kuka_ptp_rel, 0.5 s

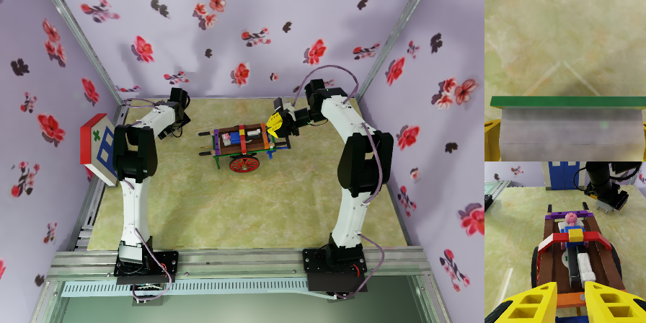R joints 8 118 102 -64 -65 -79, 405 -109 202, -2 91 -42, 100 3 0, 22. L joints -10 137 109 -39 -28 -47, 548 300 37, 41 41 -82, 70 -72 -2, 93. Camera -106 -5 847, 50 -1 -86, -1 -100 0

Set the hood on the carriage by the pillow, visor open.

R: PTP_REL {A1 0.00, A2 0.00, A3 0.00, A4 0.00, A5 0.15, A6 0.00}
R: GRIP(22.0)
L: PTP_REL {A1 0.03, A2 0.09, A3 0.05, A4 0.10, A5 0.11, A6 0.00}
L: GRIP(93.8)
